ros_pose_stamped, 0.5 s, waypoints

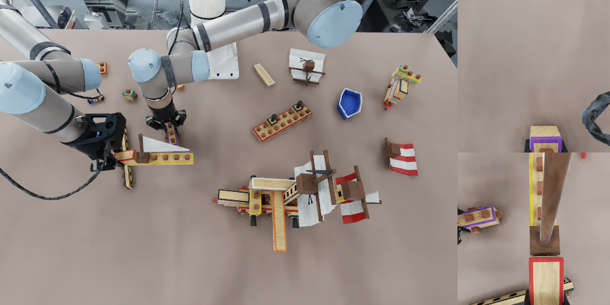R 548 -269 127, 0 17 -98, 100 -1 0, 32. L 387 -154 19, 0 0 -100, -20 98 0, 32. Camera 803 7 704, -42 7 -91, 6 100 5
right_pose: {position: {x: 0.5480, y: -0.2691, z: 0.1269}, orientation: {x: -0.709, y: -0.699, z: -0.063, w: 0.061}}
right_gripper: {position: 0.0320}
left_pose: {position: {x: 0.3868, y: -0.1536, z: 0.0193}, orientation: {x: -0.100, y: 0.995, z: 0.000, w: 0.002}}
left_gripper: {position: 0.0320}

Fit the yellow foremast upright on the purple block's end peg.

right_pose: {position: {x: 0.5107, y: -0.2008, z: 0.1710}, orientation: {x: -0.637, y: -0.759, z: -0.061, w: 0.120}}
right_gripper: {position: 0.0000}
left_pose: {position: {x: 0.3822, y: -0.1354, z: 0.0720}, orientation: {x: -0.049, y: 0.997, z: -0.042, w: 0.039}}
left_gripper: {position: 0.0000}
